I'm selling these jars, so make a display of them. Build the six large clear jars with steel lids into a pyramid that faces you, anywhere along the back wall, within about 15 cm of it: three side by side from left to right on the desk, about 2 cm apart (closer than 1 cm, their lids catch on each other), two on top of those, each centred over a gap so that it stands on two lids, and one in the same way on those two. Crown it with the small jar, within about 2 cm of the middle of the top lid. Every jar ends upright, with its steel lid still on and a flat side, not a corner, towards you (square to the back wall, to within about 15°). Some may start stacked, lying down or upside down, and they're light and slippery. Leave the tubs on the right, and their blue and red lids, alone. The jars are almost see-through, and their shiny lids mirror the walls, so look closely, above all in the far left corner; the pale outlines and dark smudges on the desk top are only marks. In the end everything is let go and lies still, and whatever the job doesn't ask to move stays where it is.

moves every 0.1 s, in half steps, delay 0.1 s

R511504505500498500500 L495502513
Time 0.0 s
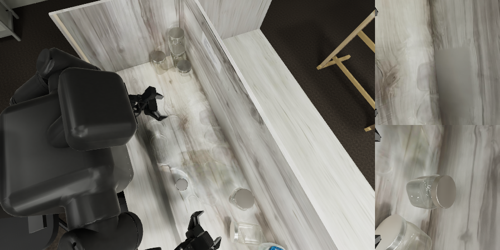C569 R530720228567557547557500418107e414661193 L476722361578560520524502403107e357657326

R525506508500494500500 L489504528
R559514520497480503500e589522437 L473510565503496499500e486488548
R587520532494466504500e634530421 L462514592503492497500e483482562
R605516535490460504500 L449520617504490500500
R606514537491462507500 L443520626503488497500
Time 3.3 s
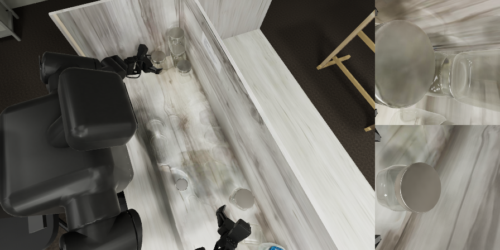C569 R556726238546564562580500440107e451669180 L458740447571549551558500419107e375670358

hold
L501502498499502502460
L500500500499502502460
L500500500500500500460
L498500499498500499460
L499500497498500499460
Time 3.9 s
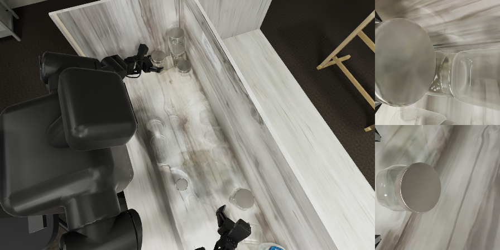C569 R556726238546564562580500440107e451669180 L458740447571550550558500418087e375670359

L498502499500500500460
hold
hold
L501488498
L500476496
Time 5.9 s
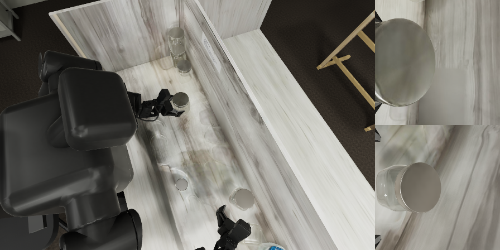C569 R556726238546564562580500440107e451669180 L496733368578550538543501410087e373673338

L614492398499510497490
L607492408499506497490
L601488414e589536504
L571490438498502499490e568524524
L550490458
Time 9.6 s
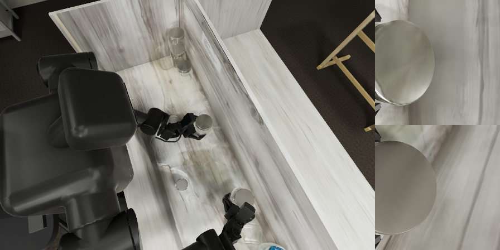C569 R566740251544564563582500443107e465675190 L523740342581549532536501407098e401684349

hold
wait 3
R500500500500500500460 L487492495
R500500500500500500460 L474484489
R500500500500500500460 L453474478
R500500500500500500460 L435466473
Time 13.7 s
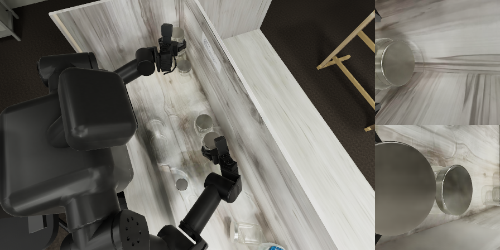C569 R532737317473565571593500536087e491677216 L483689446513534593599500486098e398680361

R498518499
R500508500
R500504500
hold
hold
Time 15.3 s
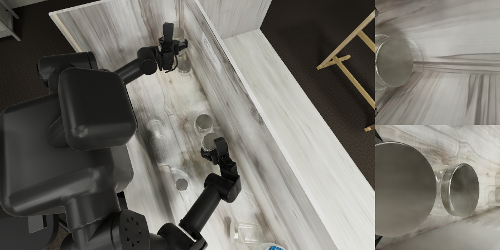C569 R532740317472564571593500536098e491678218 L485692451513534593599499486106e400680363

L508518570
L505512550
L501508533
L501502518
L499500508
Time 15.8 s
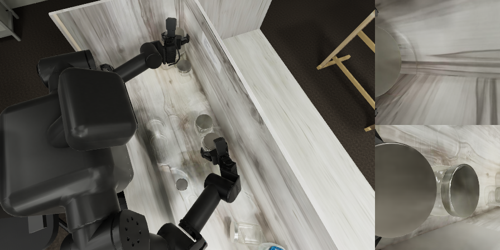C569 R531740317472564571593500536098e491678218 L486696464513534593599500487106e406678368

L498498504
hold
hold
hold
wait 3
R505488489 L500500500500500500460
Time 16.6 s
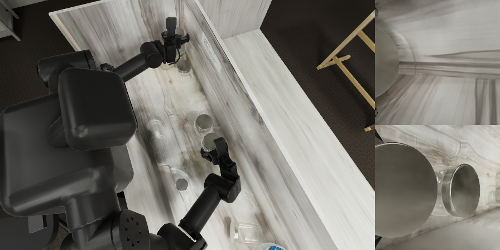C569 R531740317472565571593500536098e491677217 L486696464512534593599500487106e406678368

R509478478 L500500500500500500460
R518462456 L500500500500500500460
R525448439 L500500500500500500460
R534452419494488489500 L502486496500504500460
R534464408489478480500 L502474494500508500460
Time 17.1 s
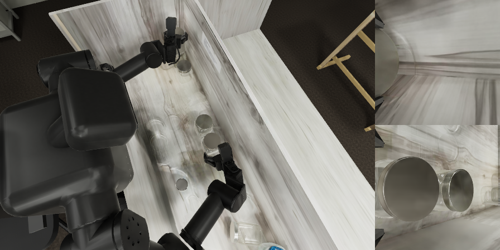C569 R535731307472565570592499538098e492675209 L486696464513534593599500487086e405678368

R540482387480466466500 L516460461505528498490
R547494370475458457500 L529456430509544495490
R549498362472458458500 L537470394510558498490
R549498362471462460500 L541480376509564499490
R547498361470464462500 L543498366506564500490
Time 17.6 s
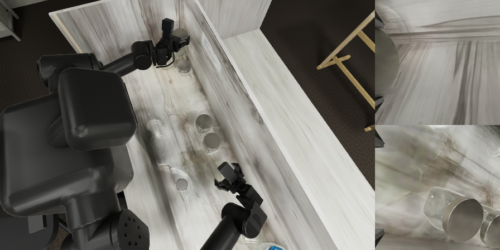C569 R545728277477585547571482568098e499663193 L494686448546528584588498453086e391674369

R544496362471464464500 L543508366506562502490
R544496362471462464500 L543522364503562503490
R547496361471462466500 L541530365503560503490e464474503
R547494361468460467500 L537544368502558505490e478480506
R549492362467458465500 L537550370500558506490
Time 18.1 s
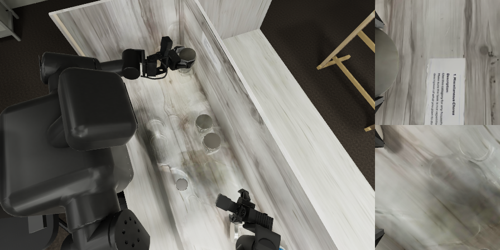C569 R556727242496598518537485592098e501649180 L506689415584525548549501413086e377665370

R545490376471466471500 L532560375500560506490
R539488386474472479500 L529568378500560506490
R527492420485484489500 L525578383499562508490
R518494447493496495500 L525578387497564507490
R509498478 L523574403497552507490
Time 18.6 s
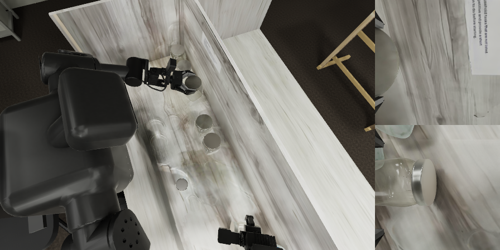C569 R565726216513599499511500599098e501639173 L514706382595530496495501400086e379663375

R504498491 L523566412500538506490
L520542437499522502490e534530486
L516524457498508499490
L510508480
L504500491
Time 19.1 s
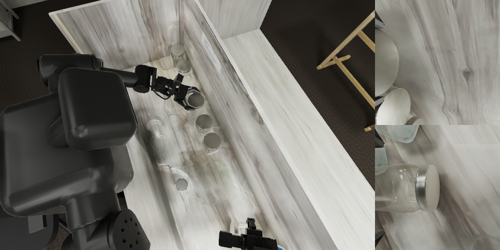C569 R566725214514599498511500599098e500639173 L517719366590534473471500404086e387668376

L503496499
L503498499
L503498499
L503498499
L503498499
L503498499
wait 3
L501514498
L501530498
L499536497
L501532498
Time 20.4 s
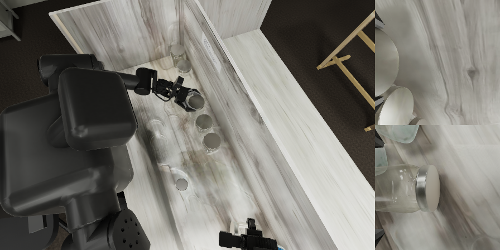C569 R566725214514599498511500599098e500639173 L518722366590533473472500404086e389670374

L501524498
L501516498
L500508500
hold
hold
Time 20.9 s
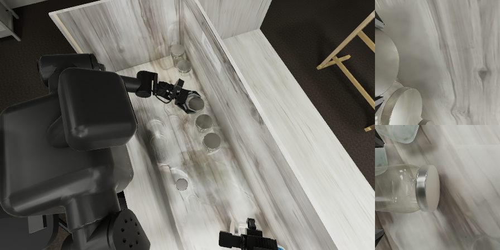C569 R566725214514599498511500599098e500639173 L518727366590534473472500404086e390672372

hold
L501498498500502500514
L501498498500502500513
L500500500500500500511
hold
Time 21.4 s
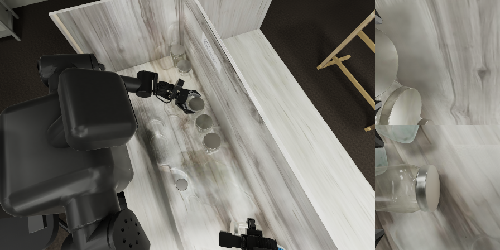C569 R566725214514599498511500599098e500639173 L518726365590533473471500404096e390672372

hold
hold
L485496505
L470492509
L447482519
L430478523
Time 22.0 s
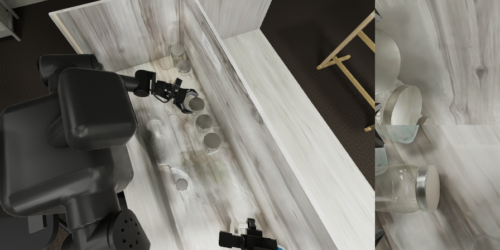C569 R566725214514599498511500599098e500639173 L514725366590533473471499404098e387670373

L436486530501494503500
L448496532500490504500
L452508564501474509500
L451516597499460513500
L445522616498456514500
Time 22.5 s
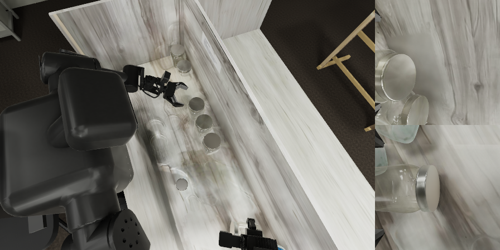C569 R566725214514599498511500599098e500639173 L501723378592536486485499401098e376662374

L442522623501454513500
L438522628501454513500e474496474
L436522627499454513500e479502472
L439518620499454513500
L445514607500458511500
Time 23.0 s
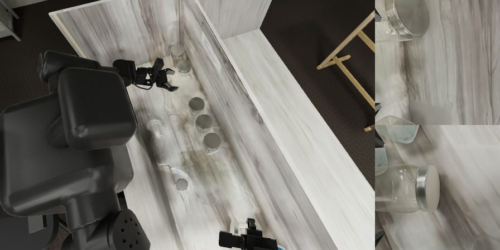C569 R566725214514599498511500599098e500639173 L487728409586546522526499403098e370660370

L463508573500476506500
L476504548499490502500
L488500523
L496498509
hold
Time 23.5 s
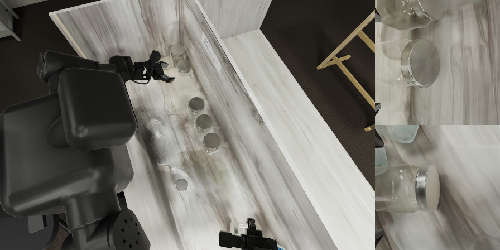C569 R566725214514599498511500599098e500639173 L480730423579550535541500409098e370660369

hold
L508504506502502501508
L520510510502504501508
L544526518500506500507
L565536527500506500500
L570534529
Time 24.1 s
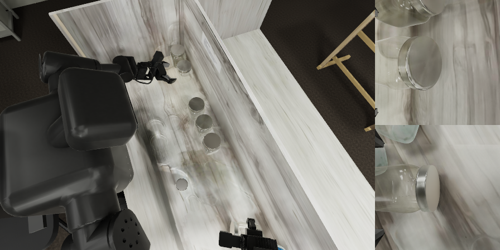C569 R566725214514599498511500599098e500639173 L485734425580551533538500408106e375663371

L568528528
L551520519
L537512511
L517506505
L506502500
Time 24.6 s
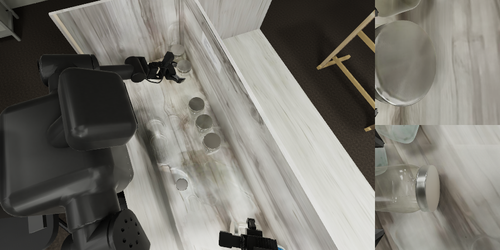C569 R566725214514599498511500599098e500639173 L496740430580550533537500407106e388669374

hold
hold
L500500500500500500460
L500500500500500500460
L502500501500500500460
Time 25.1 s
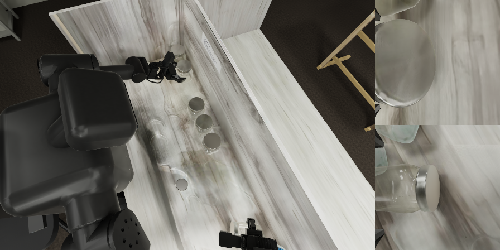C569 R566725214514599498511500599098e500639173 L497740430580550533538500407093e388670374

L502500501500500500460
L502484496500500500460
L503468493500500500460
L515438463
L527420435503500499490
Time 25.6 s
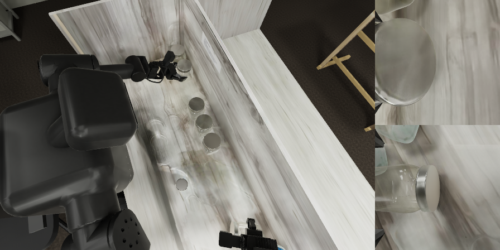C569 R566725214514599498511500599098e500639173 L498736428580550533538500408087e386668374

L537408405502502496490
L537406396
L538404388500502496490
L537406385
L536422376
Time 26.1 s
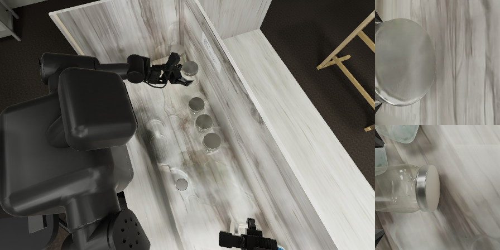C569 R566725214514599498511500599098e500639173 L506714405580549534539501408087e380666372

L538434366e516532466
L540452356499506497490e531544457
L542462353
L537480359497504501490
L535488367
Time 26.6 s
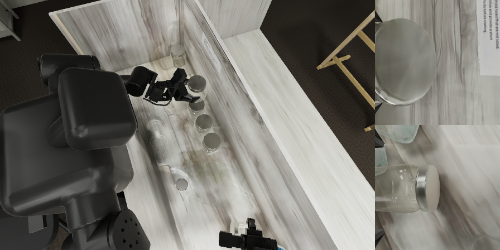C569 R566725214514599498511500599098e500639173 L514703372580549533538502407087e385674364

L528490406
L519494434496504500490
L509496473
L506494492
L502496501
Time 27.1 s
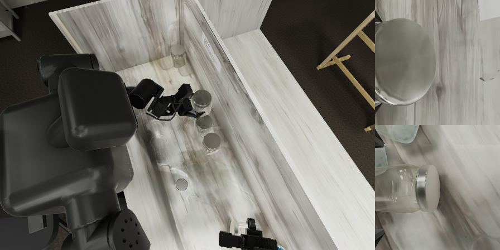C569 R566725214514599498511500599098e500639173 L519702355581551531536500407087e393680356

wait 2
L498512499501498498490
L498526499
L494538493
L497534497
L496526498
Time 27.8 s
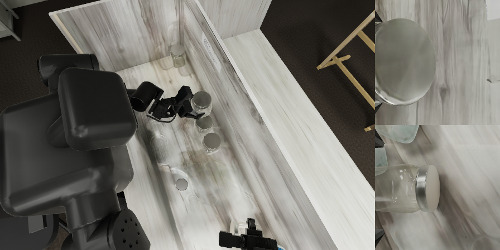C569 R566725214514599498511500599098e500639173 L519706355581549532537500407087e392680356

L496520498
L498512499
L498506499
hold
hold
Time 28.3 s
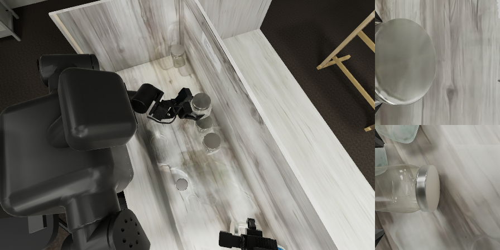C569 R566725214514599498511500599098e501639173 L519709355581550532537500407087e391679356

hold
R502512501500498500509 L498502499502502501514
R504524500500498500509 L498500499502500501512
R507552503502500501507 L498500499500500500510
R509574504
R507578505
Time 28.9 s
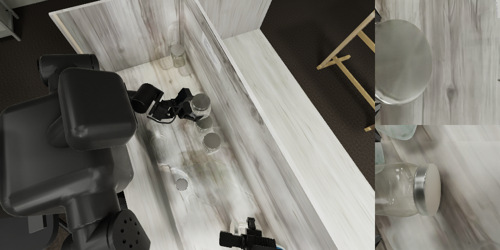C569 R568732213514599499511500599106e501642175 L518709355581550532536501407098e391679356

R507570503
R507550503
R503534503
R503514503
R501504503
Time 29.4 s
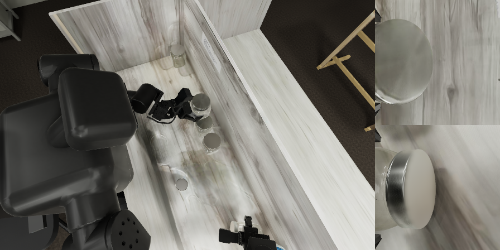C569 R569746213514599499511500599106e503649182 L518709355581550532536500407098e391679356

hold
hold
hold
R499500502500498500460 L487492495
R499500502500498500460 L474484489
R500500500500500500460 L453474483
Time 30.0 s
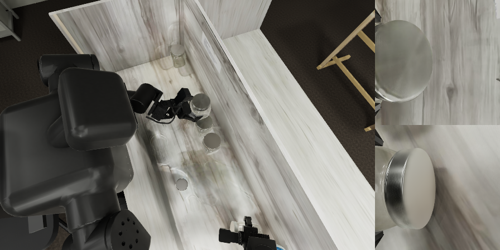C569 R569746214514599499510500599093e504649182 L517707354581549532536500407098e389678356

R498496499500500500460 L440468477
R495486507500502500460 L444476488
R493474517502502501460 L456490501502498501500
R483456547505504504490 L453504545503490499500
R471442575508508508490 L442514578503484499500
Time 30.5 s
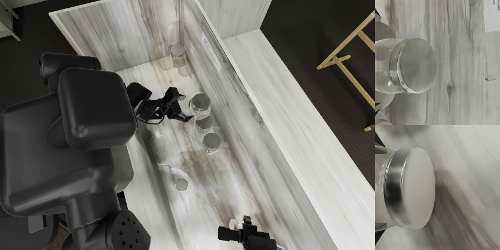C569 R567742217512599500512499599086e503649181 L505702353581549533538500407098e379673357

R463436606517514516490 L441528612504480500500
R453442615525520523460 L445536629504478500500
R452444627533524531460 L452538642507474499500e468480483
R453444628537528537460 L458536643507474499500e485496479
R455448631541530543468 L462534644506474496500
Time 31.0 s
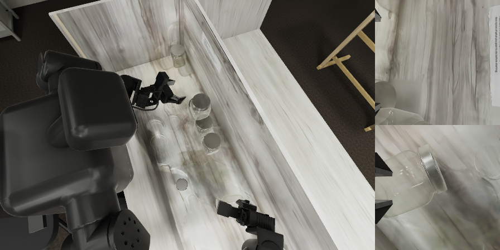C569 R557727244493598519531484594025e502652183 L494707382575544549554501416098e368665357

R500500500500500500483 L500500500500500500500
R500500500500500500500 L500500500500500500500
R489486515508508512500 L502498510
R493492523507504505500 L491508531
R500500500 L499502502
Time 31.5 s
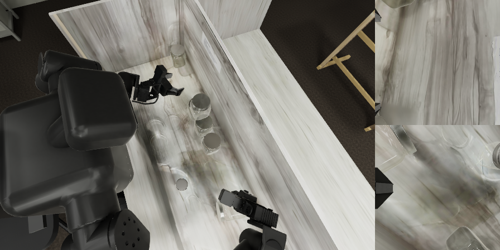C569 R553722255483594531540477589000e502655186 L491709393573542554559502419098e368665356

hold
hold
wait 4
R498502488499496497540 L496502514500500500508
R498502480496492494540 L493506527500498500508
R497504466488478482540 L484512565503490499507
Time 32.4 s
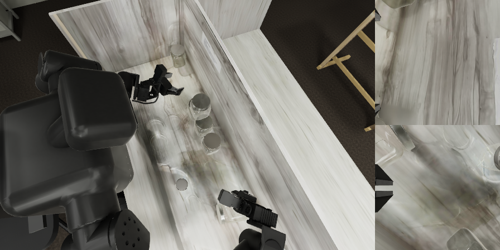C569 R553723254485594530539478590017e502655185 L491710394573542554559501420101e368665356

R495504459483466473540 L477518592503484497500
R494504448478456469540 L469522617504480495500
R492506440475450466540 L466524629504480495500
R494504448476454469540 L463524636504478495500
R492504456478460474527 L463522636505478493500e533526503
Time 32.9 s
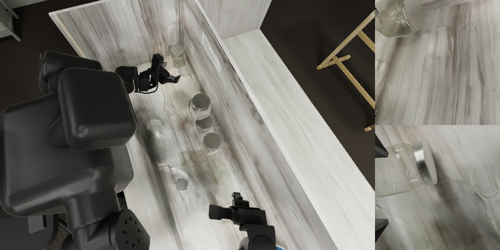C569 R553724241504599510501490599086e500649179 L484715420566539565570501429106e371667357

R493504469485472483514 L465520622504480495500e536526502
R493504475492484492500 L467518612504480495500
R496504488496492498500 L478508580503486497500
R498502495 L487506551501494498500
L497502523
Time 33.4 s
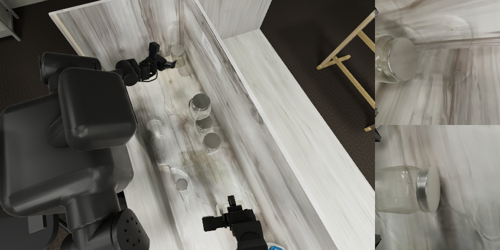C569 R552725235514599502483500599107e499646176 L477720445557535575580500440106e378672358

L498498510
hold
hold
R499512502
R501524503
R504552506
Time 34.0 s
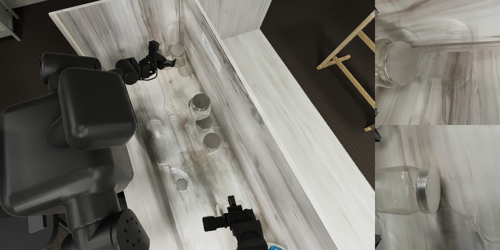C569 R552726235514599502483501598107e499647177 L476720447557534575580500440106e378672359

R508576508
R506578507
R505570504
R505550504
R503534503
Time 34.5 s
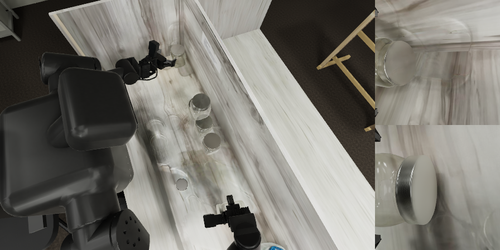C569 R554743235514599502482501598107e500654183 L476720448557534575580500440106e378672359

R503516503
R500504500
hold
hold
R499502502501500498460
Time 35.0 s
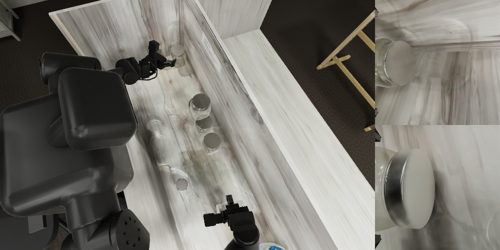C569 R555746236513599502483501598107e500655184 L476720448557534575580500440106e378672359

R502506501501500498460
R501506498500500500460
R501502498500500500460
R498502499500500500460
R498502499500500500460
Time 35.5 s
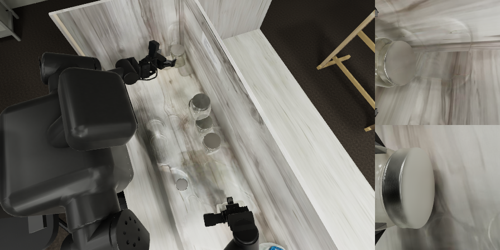C569 R555746236514599502482500598087e500656184 L476720448557534575580500440106e378672359

R497488503503502503490
R496474505504506506490
R488454534515520517490
R479440565526532526490
R474434595531540535490
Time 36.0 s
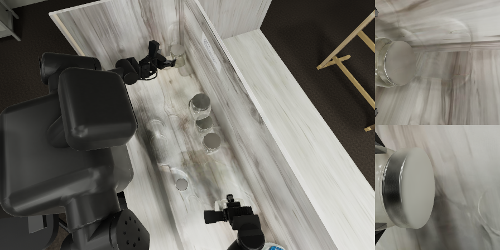C569 R552739241505599509493491599087e500656185 L476720448557534575580500440106e378672359

R466434607534542542490
R464434617535540545490
R468432614533538546490
R466430618532534548490
R465430620532532548490
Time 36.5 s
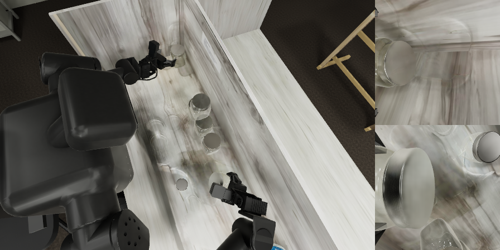C569 R543722269475588541536469588087e499662191 L476720448557534575580500440106e378672359

R465430620533532551490
R464430619534530553490
R465440622533532555490
R466448624533532557490
R464464624532532559490
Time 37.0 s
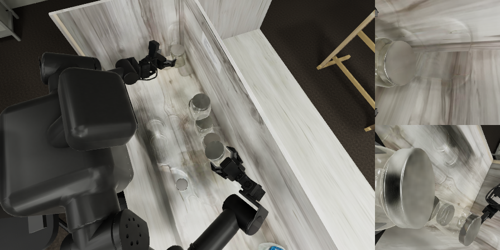C569 R535705300458554573574473562087e495671203 L476720448557534575580500440106e378672359

R465478622529534560490
R466496614522528550490
R466502609518522540490
R475500581512514524490
R479500550504504510490
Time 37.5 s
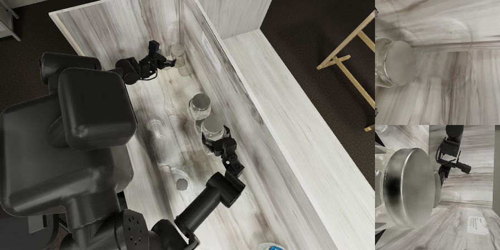C569 R527701328463519591592498538087e486680220 L476720448557534575580500440106e378672359

R493502521e507498503
R499500508e510496496
hold
hold
hold
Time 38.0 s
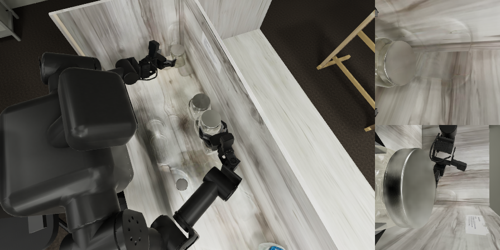C569 R526701333463517591593500537087e485681223 L476720448557534575580500440106e378672359

hold
R502514496
R502528496501502503490
R501534498
R497530501e513496501
R497522503e517494496
R500518500
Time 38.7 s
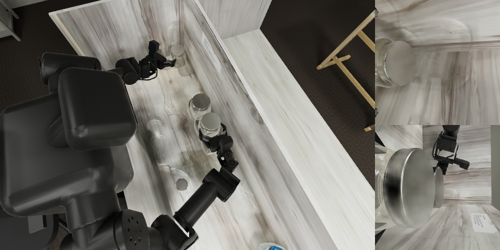C569 R526707332464516592593501536087e486681223 L476720448557534575580500440106e378672359

R500508500
hold
hold
hold
hold
R498502499498500499514 L507504509
